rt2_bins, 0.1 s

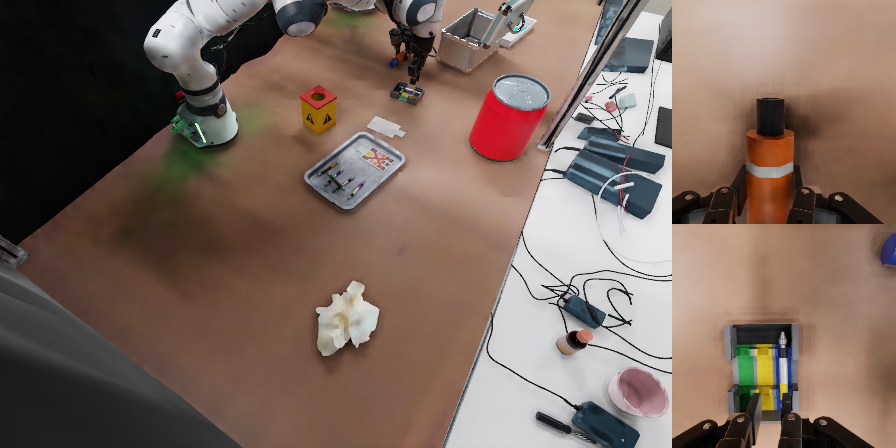R 478 26 70, 0 0 -100, -2 100 0, 20. L 347 212 22, 0 0 -100, 99 -15 0, 37. Camera 841 -1129 868, -29 48 -83, 86 52 0

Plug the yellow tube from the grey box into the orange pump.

0 124 130 122 128 128 128 193 128 128 128 128 128 128 255
